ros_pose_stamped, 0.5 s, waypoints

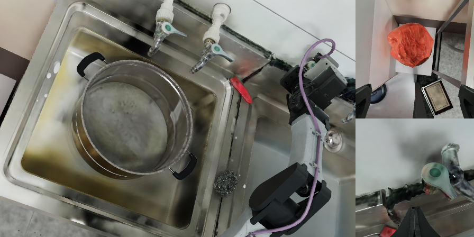R 599 -530 358, 81 -29 -52, -34 -94 -1, 0. L 273 355 461, 46 0 -89, 2 -100 1, 90. Camera -71 186 1207, 41 -38 -83, 16 -87 47
right_pose: {position: {x: 0.5987, y: -0.5302, z: 0.3580}, orientation: {x: 0.858, y: -0.153, z: 0.484, w: 0.080}}
right_gripper: {position: 0.0000}
left_pose: {position: {x: 0.2728, y: 0.3548, z: 0.4609}, orientation: {x: 0.972, y: 0.010, z: 0.236, w: 0.001}}
left_gripper: {position: 0.0896}

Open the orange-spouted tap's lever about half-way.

right_pose: {position: {x: 0.6004, y: -0.5501, z: 0.3561}, orientation: {x: 0.859, y: -0.153, z: 0.482, w: 0.080}}
right_gripper: {position: 0.0001}
left_pose: {position: {x: 0.2728, y: 0.3548, z: 0.4610}, orientation: {x: 0.972, y: 0.010, z: 0.236, w: 0.001}}
